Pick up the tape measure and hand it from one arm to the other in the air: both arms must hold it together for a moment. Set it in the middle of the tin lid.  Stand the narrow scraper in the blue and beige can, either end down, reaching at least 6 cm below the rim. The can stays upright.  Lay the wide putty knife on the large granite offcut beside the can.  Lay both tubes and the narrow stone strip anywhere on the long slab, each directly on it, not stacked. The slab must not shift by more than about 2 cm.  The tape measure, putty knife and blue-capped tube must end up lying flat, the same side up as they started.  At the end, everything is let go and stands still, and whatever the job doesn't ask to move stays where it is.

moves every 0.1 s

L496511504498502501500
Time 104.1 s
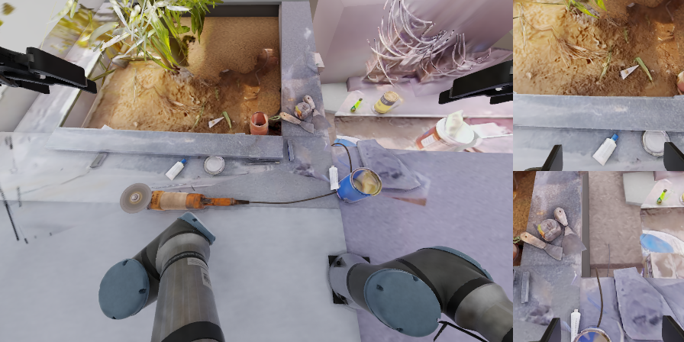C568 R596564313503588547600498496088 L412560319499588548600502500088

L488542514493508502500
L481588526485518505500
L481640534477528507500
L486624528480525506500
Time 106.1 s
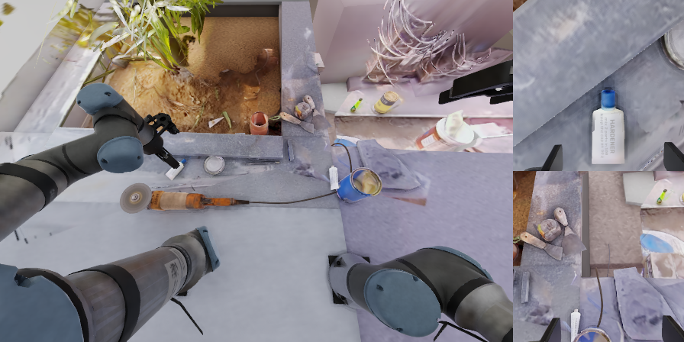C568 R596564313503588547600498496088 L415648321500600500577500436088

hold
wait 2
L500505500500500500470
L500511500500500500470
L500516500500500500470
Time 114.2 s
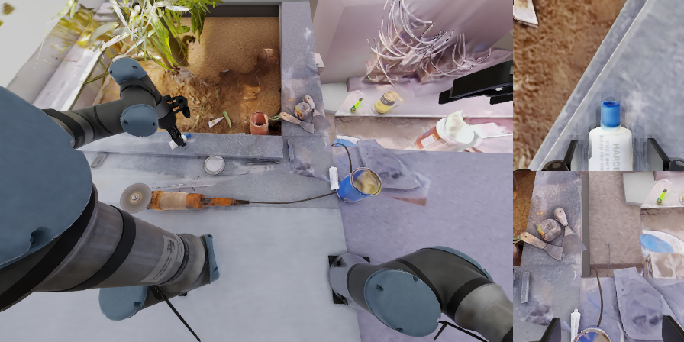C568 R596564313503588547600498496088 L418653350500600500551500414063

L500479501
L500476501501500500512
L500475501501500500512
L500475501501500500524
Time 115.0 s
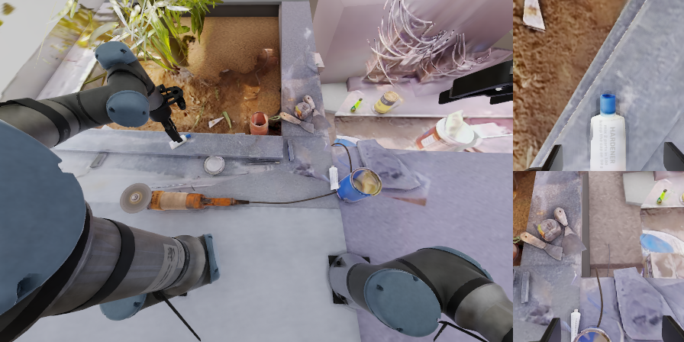C568 R596564313503588547600498496088 L418643350500600499551500414087

L499494500
L499496500
L499497501
L499497501
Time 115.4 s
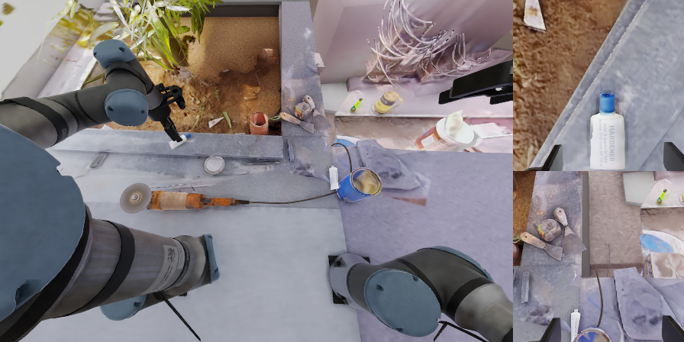C568 R596564313503588547600498496088 L418643350500600500551500414087

hold
hold
hold
hold
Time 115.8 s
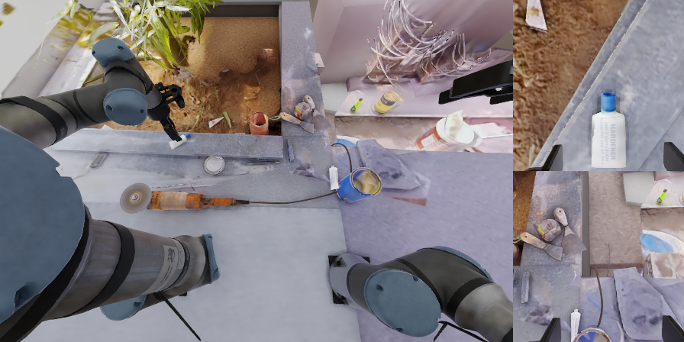C568 R596564313503588547600498496088 L417642350500600500551500414087

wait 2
R498506503498500500500
R491523511494500500500
R482549521487499501500
R473580530479499502500
R465610534471499503500
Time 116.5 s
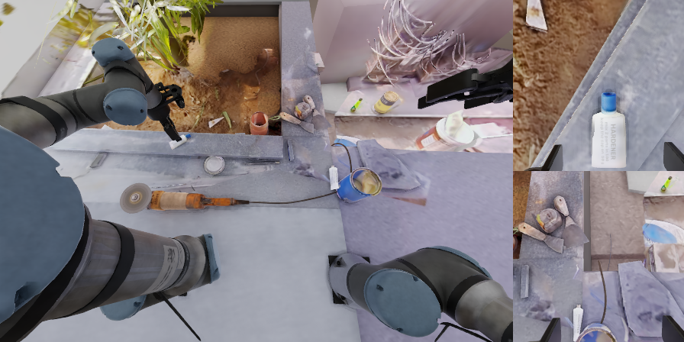C568 R593574317503592539600499496088 L417642350500600500551500414087

R471594527475500502500
R470612522471501502500
R469625513468502502500
R476602508474501502500
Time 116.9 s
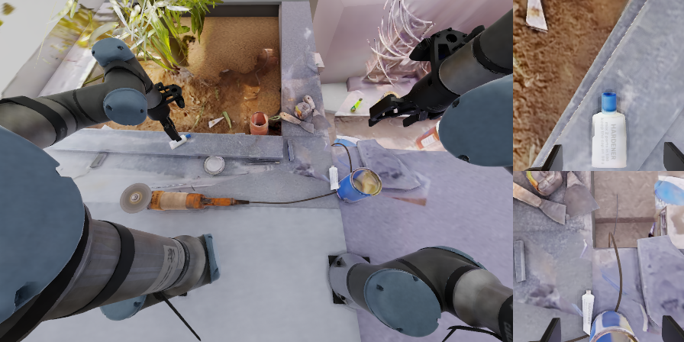C568 R585600323501599515600500496088 L417642350500600500551500414087

R476614499471502502500
R477617490470503502500
R479619482469504502500
R482610477471504502500
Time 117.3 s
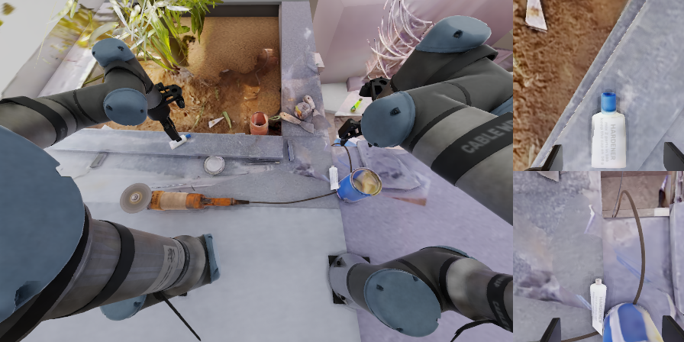C568 R579628322499600491600500494088 L417642350500600500551500414087

R487586478477504501500
R492557483484503501500
R496534489491502500500
R498518494495501500500
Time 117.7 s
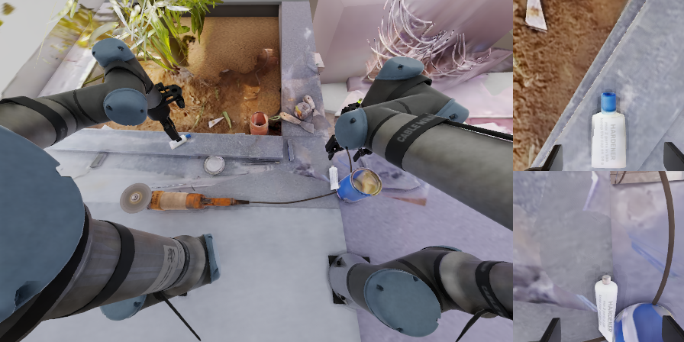C568 R577644318498597476600500492088 L417642350500600500551500414087

R499509497
R500504498
R500502499
hold
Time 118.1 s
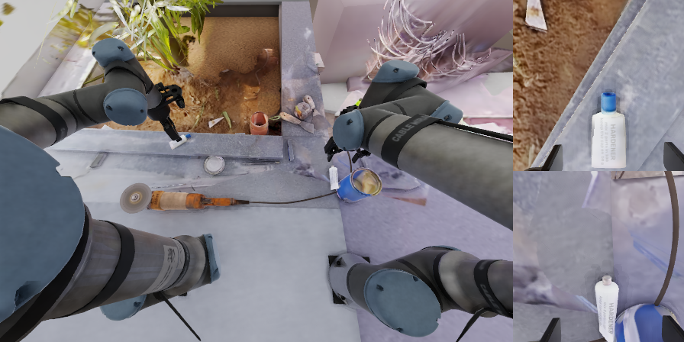C568 R577646318498597474600500491088 L417642350500600500551500414087

hold
hold
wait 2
R500505499500501500464
R500510497500502500464
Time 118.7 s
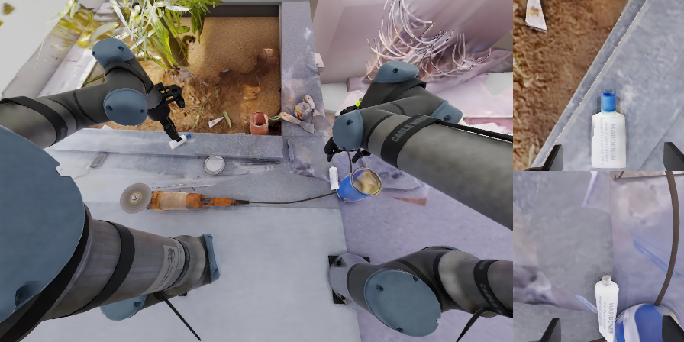C568 R577646317498597474600500491088 L417642350500600500551500414087

R499516496500502500464
R499519495
R499521495500501500479
R499522495500501500495
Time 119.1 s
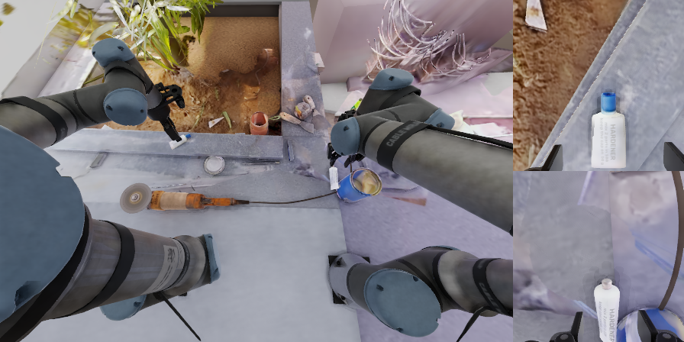C568 R577650316498596474599500490051 L417642350500600500551500414087

R499522494
R498522494
R498522494
R498522494
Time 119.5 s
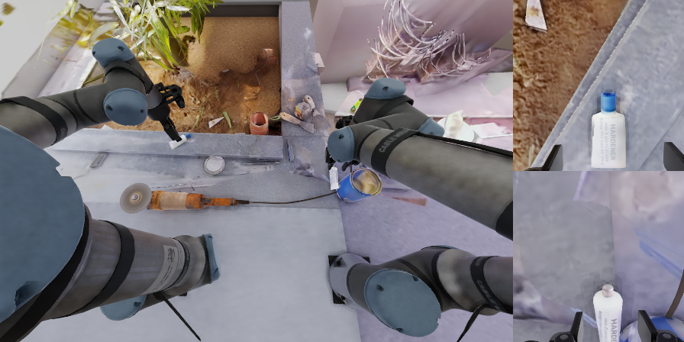C568 R577656315498596474599500489052 L417642350500600500551500414087

R499520495
R499518496
R499513497500500500460
R499508498500500500460
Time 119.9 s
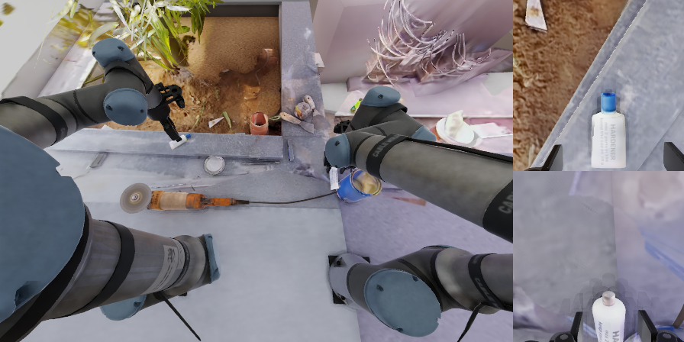C568 R577660314498596474599500489052 L417642350500600500551500414087

R499504499500500500460
R499502500
R499501500501499500463
R499501500501499500472
